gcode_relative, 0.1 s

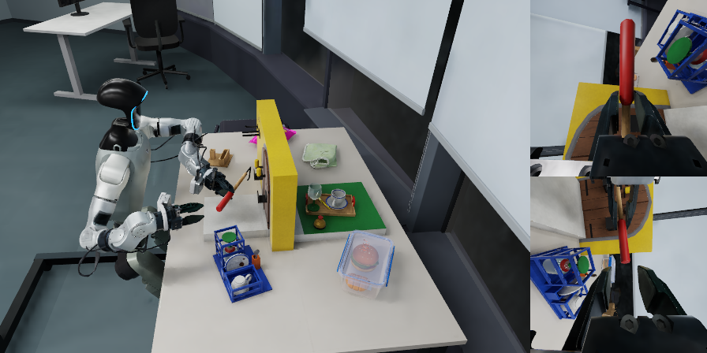R 247 -252 206, 90 41 -13, 17 -6 98, 32. L 335 -162 197, 64 -76 -14, -22 -1 -98, 18. Camera 367 -1108 909, 6 82 -57, 100 -8 0

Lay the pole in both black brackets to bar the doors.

T1 G91 G1 X-0.2 Y0.6 Z-1.4 A2.7 B0.2 C-0.5 S33.5
T2 G91 G1 X8.0 Y10.5 Z-2.3 A0.1 B-1.6 C2.7 S0.0
